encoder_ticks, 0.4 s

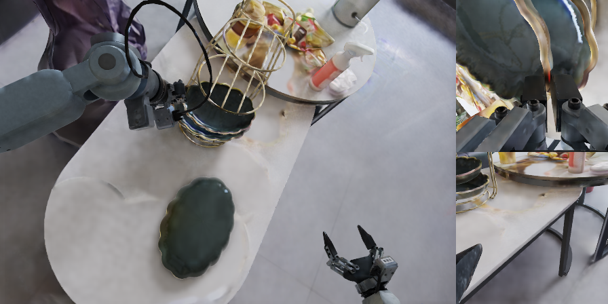R joints -103 48 83 111 45 -24 -46, 420 -448 138, 88 37 -29, 39 -92 2, 101. L joints 0 -59 23 -89 35 -20 64, 634 -15 100, 46 -52 -72, -18 74 -65, 5. Camera 145 65 842, 45 -25 -86, 17 -92 35
882,2594,2998,3316,2559,1780,1525,101,2052,1375,2315,1034,2448,1816,2774,5

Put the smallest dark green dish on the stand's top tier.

882,2594,2998,3316,2559,1780,1525,101,2047,1377,2307,1029,2445,1819,2771,0
